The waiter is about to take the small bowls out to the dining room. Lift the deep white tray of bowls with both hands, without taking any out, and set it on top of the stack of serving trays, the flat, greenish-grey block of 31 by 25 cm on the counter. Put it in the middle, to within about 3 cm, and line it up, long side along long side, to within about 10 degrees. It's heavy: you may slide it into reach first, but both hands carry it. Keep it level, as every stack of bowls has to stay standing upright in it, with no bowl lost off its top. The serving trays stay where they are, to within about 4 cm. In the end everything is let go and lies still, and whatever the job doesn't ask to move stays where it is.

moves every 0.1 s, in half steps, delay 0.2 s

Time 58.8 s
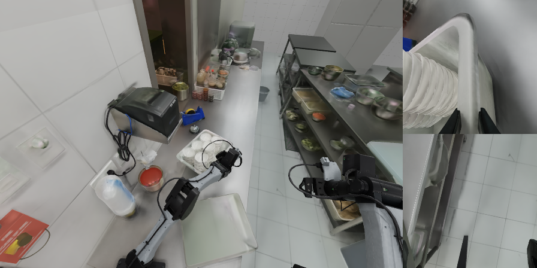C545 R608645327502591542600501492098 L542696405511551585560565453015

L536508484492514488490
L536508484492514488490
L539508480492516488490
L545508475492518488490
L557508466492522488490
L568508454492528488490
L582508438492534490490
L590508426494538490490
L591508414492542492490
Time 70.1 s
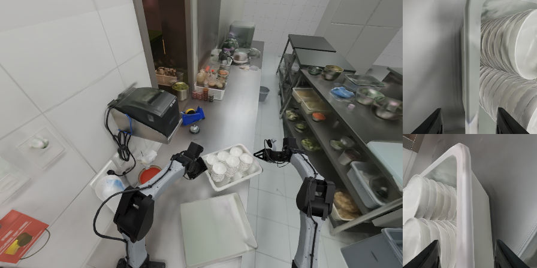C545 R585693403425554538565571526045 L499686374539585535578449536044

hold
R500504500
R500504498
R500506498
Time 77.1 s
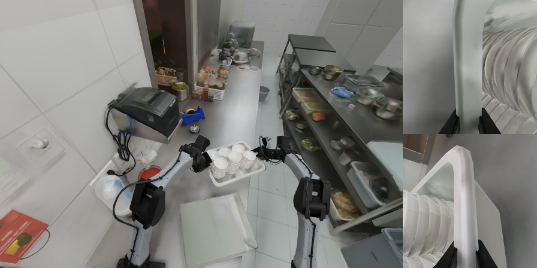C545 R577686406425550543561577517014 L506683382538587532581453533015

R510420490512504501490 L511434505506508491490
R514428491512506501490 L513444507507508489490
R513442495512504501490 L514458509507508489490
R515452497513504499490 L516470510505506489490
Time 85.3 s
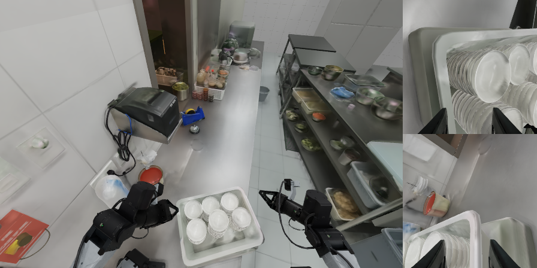C545 R566660328436541565565574518036 L471656312554577534579440510036

R495524476479494501500 L473524473482496514500
R495524478479496501500 L475522476484496515500
R496522481481496502500 L476518478485496513500
R500518484485498501500 L479514483490496510500
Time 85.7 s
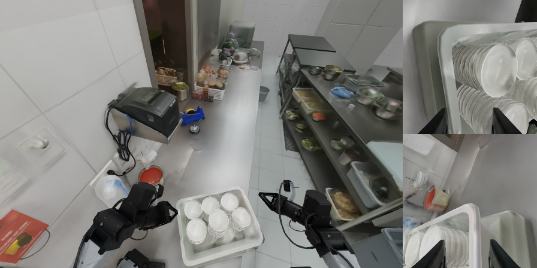C545 R565662327434543562565574517036 L470658310552579531581442512036

R499516485487500501500 L485510486492496508500
R502512492490500500500 L490508492495496505500
R501506496 L493504494
hold
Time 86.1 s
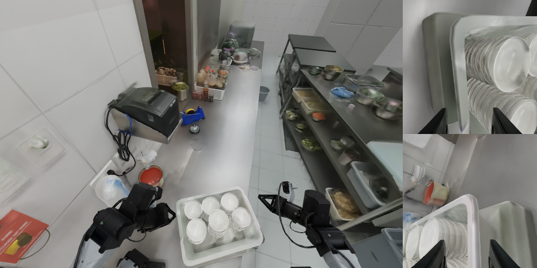C545 R565664325433546558564576513036 L468660308549583528583446515036

hold
hold
hold
hold
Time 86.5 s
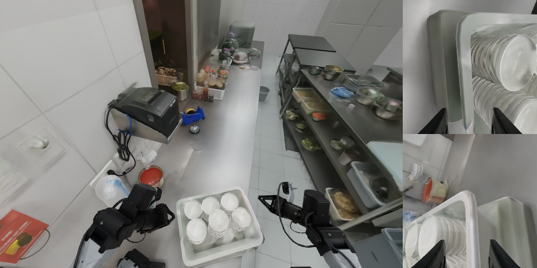C545 R565664325433547557564576512036 L468660308548583527583447516036

hold
hold
hold
hold
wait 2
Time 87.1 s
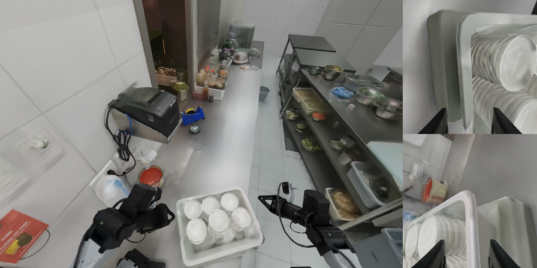C545 R565664325433547557564576512036 L468660308548583527583447516036

hold
hold
hold
hold
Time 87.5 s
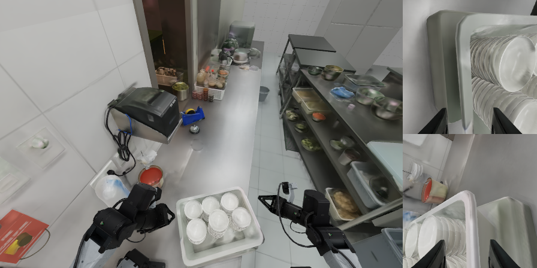C545 R565664325433547557564576512036 L468660308548583527583447516036

done
